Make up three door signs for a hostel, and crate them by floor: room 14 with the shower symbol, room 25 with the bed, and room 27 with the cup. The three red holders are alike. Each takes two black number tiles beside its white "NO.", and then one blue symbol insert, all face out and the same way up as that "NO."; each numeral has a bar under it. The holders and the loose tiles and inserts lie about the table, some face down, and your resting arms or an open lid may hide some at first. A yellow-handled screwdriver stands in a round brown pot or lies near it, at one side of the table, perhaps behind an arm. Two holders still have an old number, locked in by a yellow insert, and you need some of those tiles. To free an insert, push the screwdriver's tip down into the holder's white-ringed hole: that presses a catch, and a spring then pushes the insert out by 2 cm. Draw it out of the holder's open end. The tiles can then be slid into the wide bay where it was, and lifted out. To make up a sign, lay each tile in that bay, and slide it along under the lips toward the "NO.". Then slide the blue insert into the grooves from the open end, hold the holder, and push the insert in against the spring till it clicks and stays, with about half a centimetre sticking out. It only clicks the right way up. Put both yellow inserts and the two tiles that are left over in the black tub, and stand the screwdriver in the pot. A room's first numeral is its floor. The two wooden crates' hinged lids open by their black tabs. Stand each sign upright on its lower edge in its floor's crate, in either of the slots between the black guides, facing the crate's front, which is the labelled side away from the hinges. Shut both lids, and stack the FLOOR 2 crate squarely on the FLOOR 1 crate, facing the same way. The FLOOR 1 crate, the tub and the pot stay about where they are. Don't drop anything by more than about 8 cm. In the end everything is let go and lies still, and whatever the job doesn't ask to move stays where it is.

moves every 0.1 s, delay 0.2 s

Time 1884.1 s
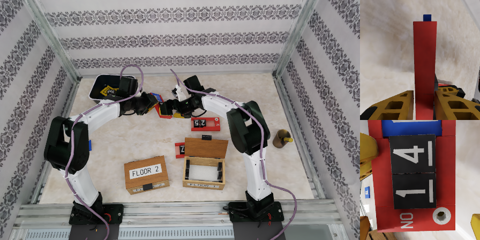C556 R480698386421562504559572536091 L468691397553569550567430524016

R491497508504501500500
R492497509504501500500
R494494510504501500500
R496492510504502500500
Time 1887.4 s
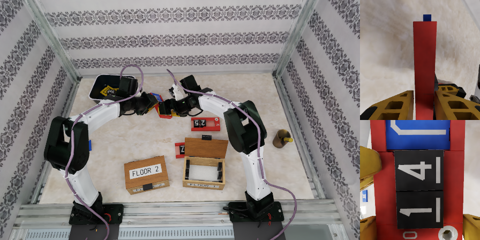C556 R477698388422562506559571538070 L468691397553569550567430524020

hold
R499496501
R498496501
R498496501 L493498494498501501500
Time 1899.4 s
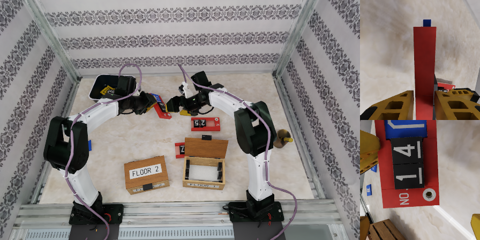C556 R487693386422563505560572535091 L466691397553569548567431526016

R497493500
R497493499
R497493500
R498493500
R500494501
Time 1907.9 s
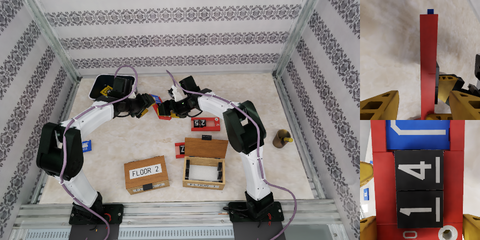C556 R476699387421562504559572538070 L464690392553570548568431526044

L506498508
L507497508501499498500
L507499508
L507500508
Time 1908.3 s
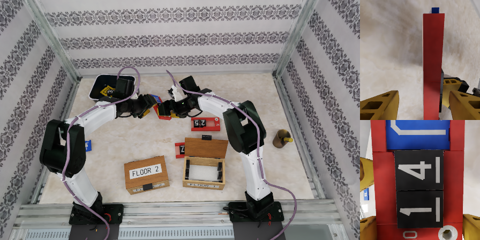C556 R476699387421562504559572538070 L465692393553571547568432526044

L506497509
L504493509502498498500
L502492509502498498500
L501491508502498498500
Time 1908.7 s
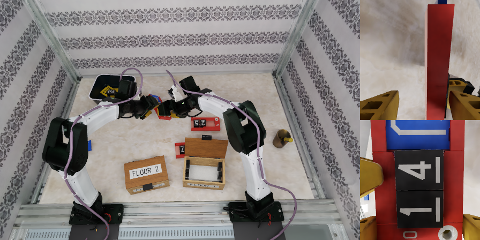C556 R476699387421562504559572538070 L467695393553571546568432526044

L501490508502498498500
L501490508502498498500
L501490508502498498500
L500491507502498498500
L500496504
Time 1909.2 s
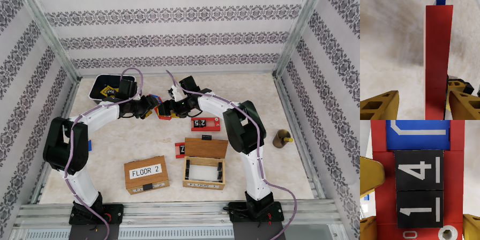C556 R476699387421562504559572538070 L467694394553571546568431526044

L499499502
hold
hold
hold
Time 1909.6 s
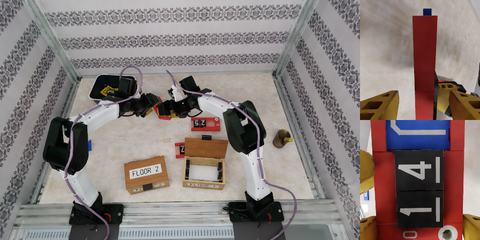C556 R476699387421562504559572538070 L467692395554569548567430526044

L499500501500500501464
L499500500500500501464
L499500500500500501482
L499500500500500500493
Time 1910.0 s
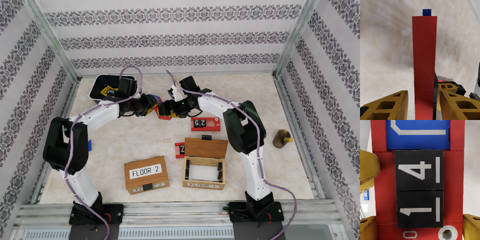C556 R476699387421562505559572538070 L467692395554569548567430526016

L499500500500500500493
L500500500500500500493
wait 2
R500499500500500500522
R500499500500500500522
R500500500500500500515
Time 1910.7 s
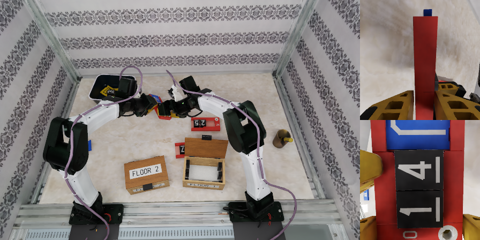C556 R476699387421562505558572538073 L467692395554569548567430526016

R502504498 L500498500
R502506497 L500497500
R502507497 L500497500
R510503494496500498500 L500497500
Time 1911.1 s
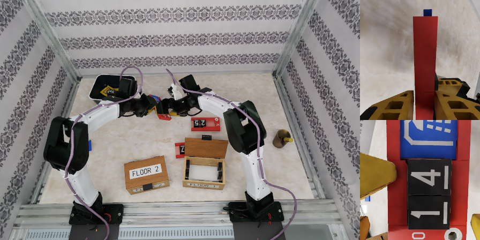C556 R476697388421561506558571540090 L467693395554570547567430527016

R519500491495499498500 L500498500
R527494490495499497500 L500497500
R533490489494499497500 L500497500
R531491487493499498500 L500498500
R523498484492499498500 L500498500
R517502485492500498500 L500498500
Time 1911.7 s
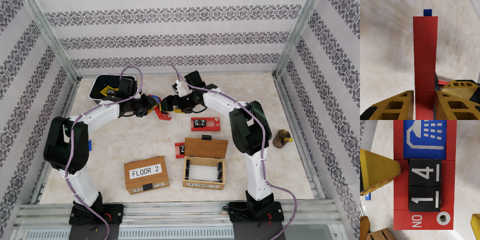C556 R483691389421561508559570541090 L467693395554570547567430527016

R515505486491501497500 L500498500
R512508487491501498500 L500498500
R508511488492500498500 L500498500
R502514488492499498500 L500498500
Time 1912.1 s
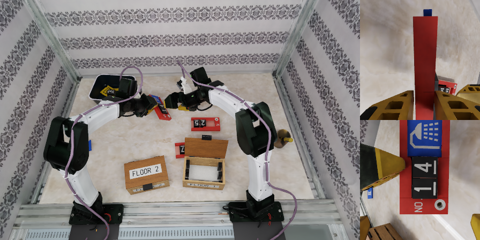C556 R486688389422561509559570540090 L467693395554570547567430527016

R498517487492499498500 L500498500
R496518487492499498500 L500498500
R495520488492499498500
R494520488492499498500
R495520489492499498500
R497520490492500498500
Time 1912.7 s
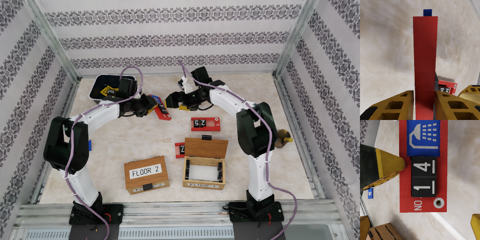C556 R486687389422561509559570540090 L467693395554570547567430527016

R498520491492500498500
R499520491492500498500
R499520491492500498500
R499519491493500498500
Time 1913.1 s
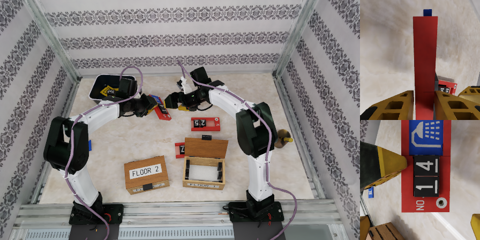C556 R486687388422561509559570540090 L467693395554570547567430527016

R499517493494500498500
R499514496495500499500
R500510499497500499500
R500509499
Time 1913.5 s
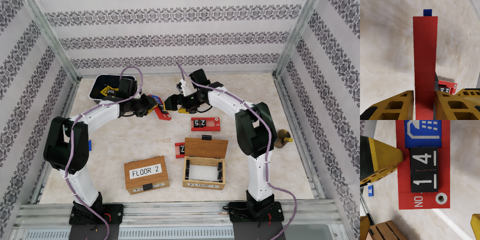C556 R486690386422563506560571537090 L467693395554570547567430527016

R500505499
hold
hold
hold
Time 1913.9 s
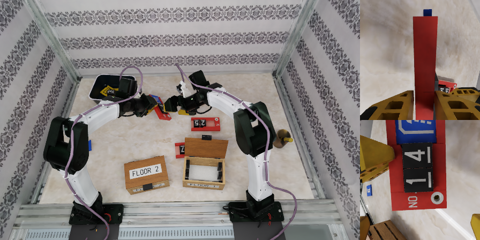C556 R486692386423563505561571536090 L467693395554570548567430527016

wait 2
R493503503501499502500
R486505505502499503500
R481509505502499503500
R480507505503499503500
R482503506504500503500
R486500507505500503500
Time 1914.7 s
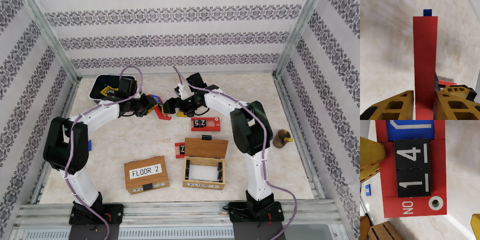C556 R482697385423563503560572535090 L467693395554570548567430527016

R491498508505501503500
R492499507504501502500
R493501506503501501500
R491503505
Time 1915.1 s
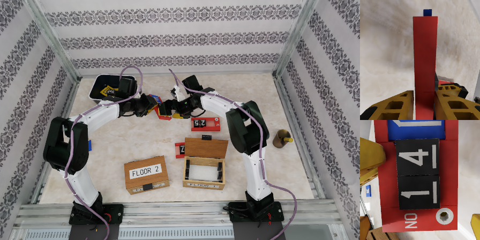C556 R479698385421562503559573536090 L467693395554570548567430527016

R491504505
R492501506503500500500
R495499507504501500500
R497496508504501501500
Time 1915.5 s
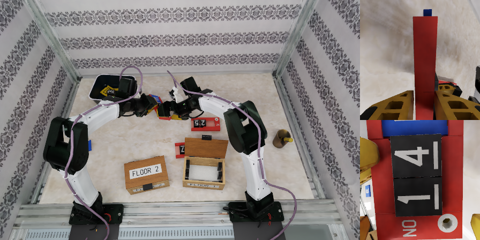C556 R477700384422562501558573535090 L467693395554570548567430527016

R498494509505501501500
R498493509505501501500
R498493509505501501500
R498494509504501501500
R498494508504501500500
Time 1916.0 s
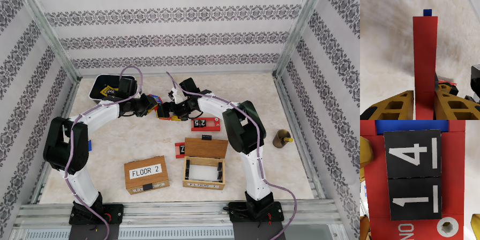C556 R476701384422562501558573536090 L467693395554570548567430527016

R499495507503501500500
R499496506
R500497504
R500499502
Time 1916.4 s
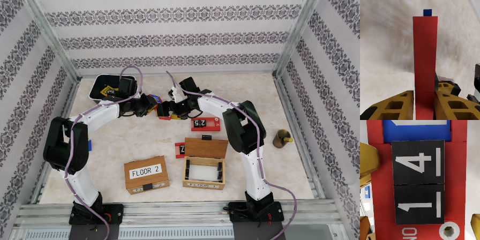C556 R476700386421561503558573537090 L467693395554570548567430527016

hold
hold
hold
hold
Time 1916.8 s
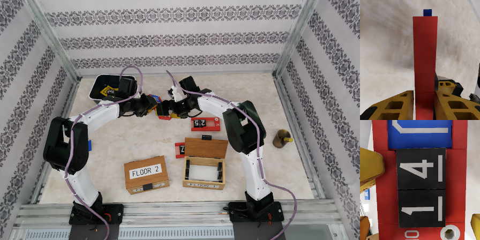C556 R476699386421562504558572537091 L467693395554570548567430527016

R500501500500500500469
R500500500500500500469
R500500499500500500484
R500500499500500500490
R500500499500500500490
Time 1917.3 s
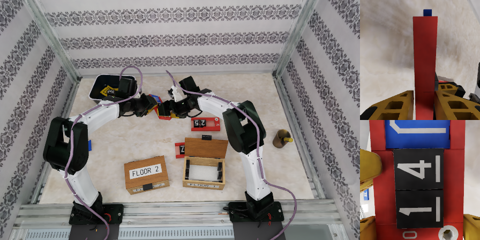C556 R476699387422562504559572537070 L467693395554570548567430527016

R500500499500500500490
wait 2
L500500500500500500522
L500500500500500500522
L500501499499500500515
R500499498 L499504497
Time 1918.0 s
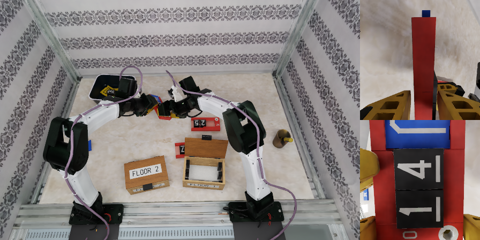C556 R476700387422562505559571537070 L467692396554568549566429525036

R500499498 L499506497497500501500
R500499498 L499506497497500501500
R500499498 L493503490495500502500
R500499498 L486500484494500502500
R499499498 L481490479495500502500
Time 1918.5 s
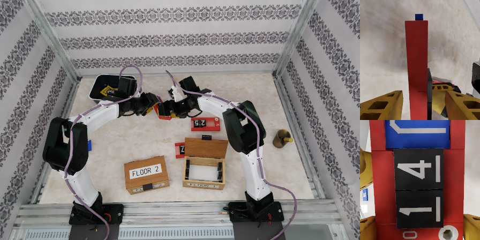C556 R476700387422562505559571537070 L467691396554568549566429525036

R499499498 L477483478497500502500
R499498499 L478485478497501502500
R499498499 L484496480495502502500
R499497500 L488503485495501503508
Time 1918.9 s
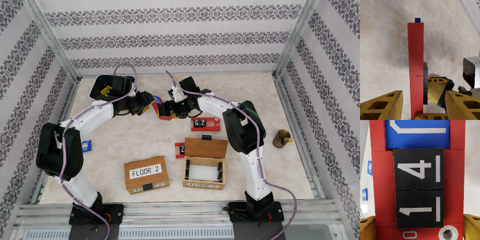C556 R476700386422562504559571537070 L462683392553568551566429526036

R499497500 L490505489496500503508
R499497500 L490502492498500502500
R499497500 L491501494
R499497500 L494506495
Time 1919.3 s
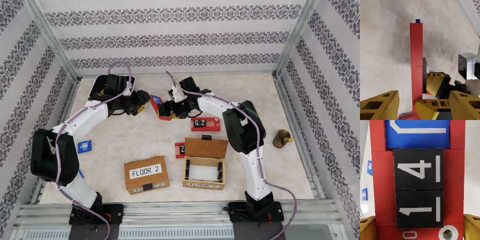C556 R476700386422563504559572537070 L460681390552569551566430527044

R499497500 L499512496498501502500
R499497500 L502515497497501502500
R499497500 L504517498497501502500
R499497500 L504518500497501502500
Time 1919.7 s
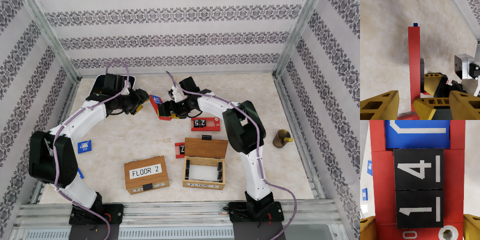C556 R476700386422563504559572537070 L459680390552568552566430526044

R499497500 L504518500497501502500
R499498500 L504518500497501502500
R499498500 L503518500497501502500
R500498500 L503518501497501502500
R500498501 L502518501497501502500
L502517500498501502500
L501512499
L500506500
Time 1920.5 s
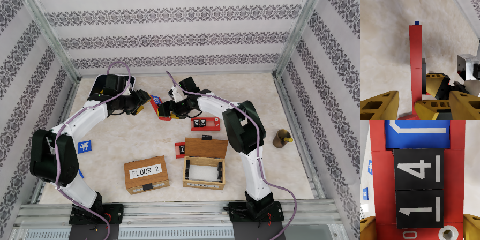C556 R476700386422562504559572537070 L460683390552569550567430527044

hold
L499499502
hold
hold
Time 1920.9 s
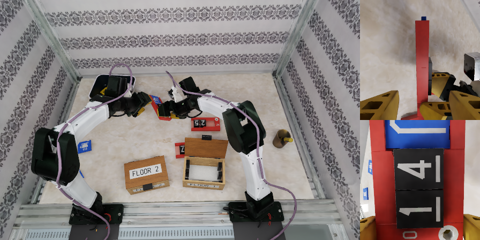C556 R476700386422562504559572537070 L460684390552570549567431527044

hold
hold
L504503505500499499500
L509507510501499498500
L513511511
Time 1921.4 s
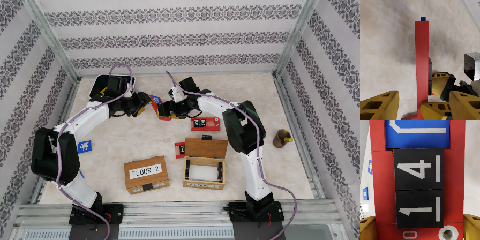C556 R476700386422562504559572537070 L460684390552570550567431526044

L514511510500499497500
L512508508
L508507507499498497500
L506504505
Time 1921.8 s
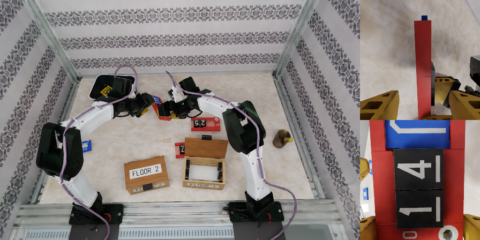C556 R476700386422562504559572537070 L464689393553570549568431525044

L505504504
L506503504499499498500
L506504504
L506506504498499499500
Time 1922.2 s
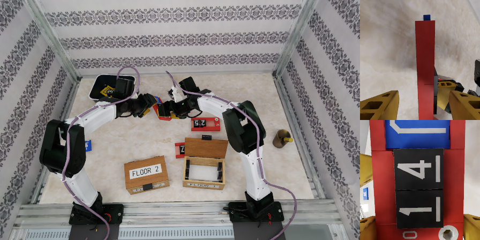C556 R476700386422562504559572537070 L465691394553569549567431525044

L506503504
L505499504
L504495504
L503493505501498498500
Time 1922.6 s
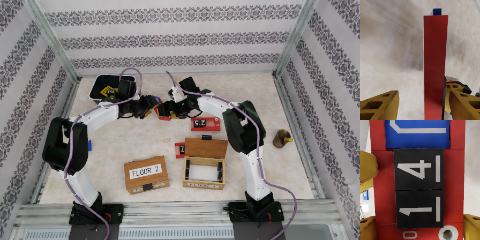C556 R476700386422562504559572537070 L466695394553571547568432526044

L503492504501498498500
L503493504500498498500
L502493504500498498500
L502493504
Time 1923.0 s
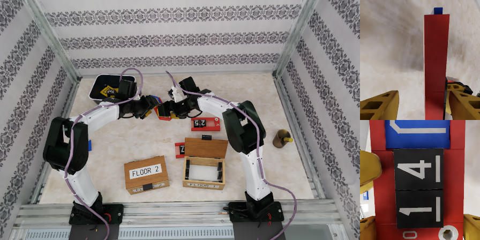C556 R476700386422562504559572537070 L466695394553571547568432526044

L502494503
L501496502
L501498501
hold
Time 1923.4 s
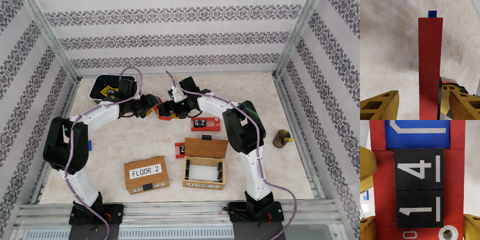C556 R476700386422562504559572537070 L467694395553570548567431527044

hold
hold
L499502499
hold
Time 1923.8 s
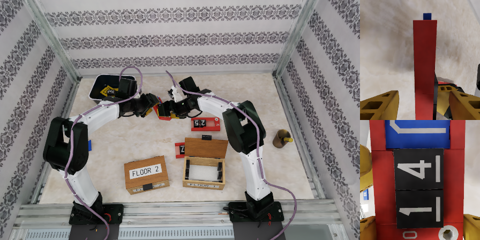C556 R476700386422562504559572537070 L467693395553570548566430527044

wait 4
L500501499500500500464
L499501499500500500464
L500501499499500500481
L500501499499500500493
L500501499500500500493
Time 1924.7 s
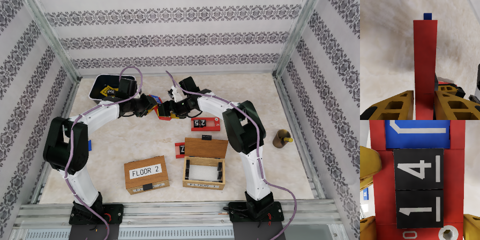C556 R476700386422562504559572537070 L467693395553570548566430527016

L500501499500500500493
hold
hold
R500500500500500500522
R500500499500500500522
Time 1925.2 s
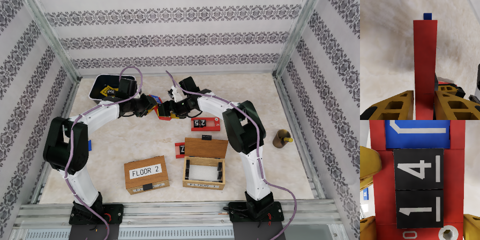C556 R476700386422562504559572537070 L467693395553570548566430527016

R500501499499500500515
R502505497
R503505497497501498500
R503505497498501498500
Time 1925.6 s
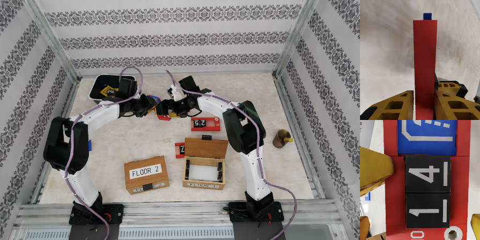C556 R475698387420560505557572539090 L466694395552570549567431528016

R512502494496500498500
R521499492495499497500 L501497500
R528492490495499497500 L501497500
R533487491495500497500 L501497501
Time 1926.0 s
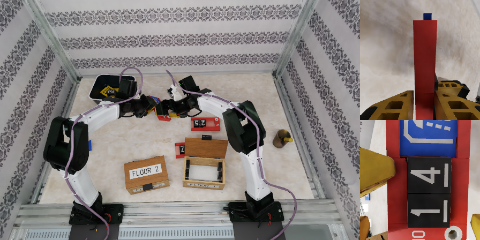C556 R476698387421561504557572539090 L466694395552571548567431528016

R531487490496500497500 L501497501
R524493488495499497500 L501497501
R519499488495500497500 L501497501
R516504490494501497500 L501497501
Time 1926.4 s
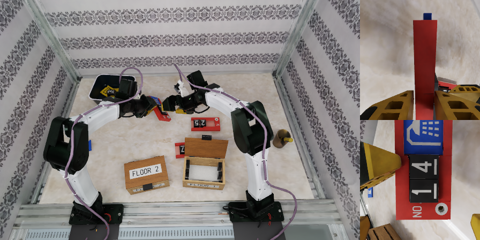C556 R484691388421561506558571540090 L466694395552571548567431528016

R514505492494502497500 L501497501
R509509492494501497500 L501497501
R503512491494500498500 L501497501
R499514490495500498500 L501497501
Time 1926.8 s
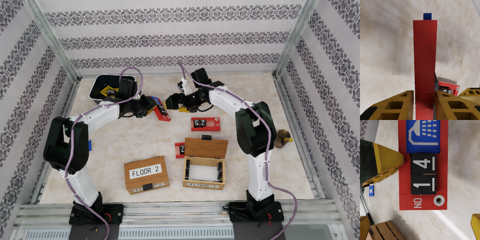C556 R487689388421561507558571539090 L466694395552571548567431528016

R497516490495500498500 L501497501
R496517491495500498500 L501497501
R495517491495500498500 L501497500
R495516492495500498500 L500498500
R497516493495500498500 L500498500
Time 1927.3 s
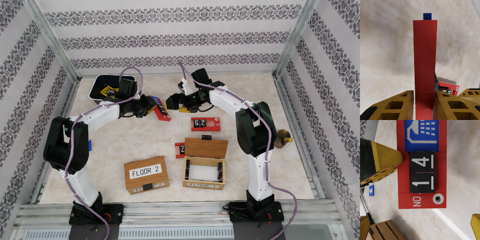C556 R487689387421561506558571538090 L466694395552570548567431528016

R498516494495501498500 L501498500
R499517494495501498500 L500498500
R499516494495501498500
R499516494496500498500
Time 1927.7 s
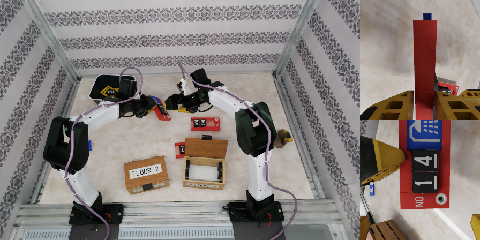C556 R486689387421561506558572539090 L466694395552570548567431528016

R499512496497500498500
R500510499
R501508500
R501508501
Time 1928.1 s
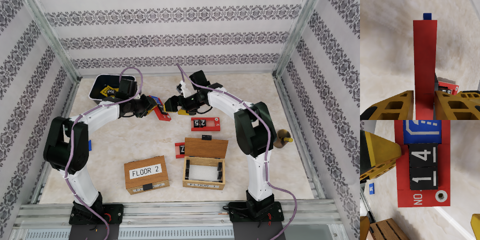C556 R486691385421562504559572537090 L466694395552570548567431528016

R501508501
R501508501
R501506501
R501504501
hold
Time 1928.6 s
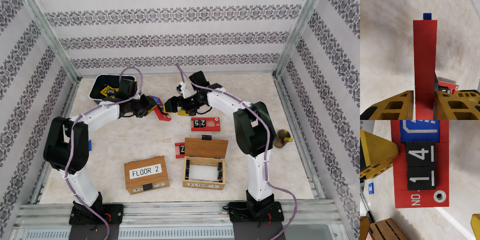C556 R485693385422562503559572536090 L466694395553570548567431528016

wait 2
R494503503501500501500
R486506506502501502500
R481509505502500502500
R480510503
R483507502
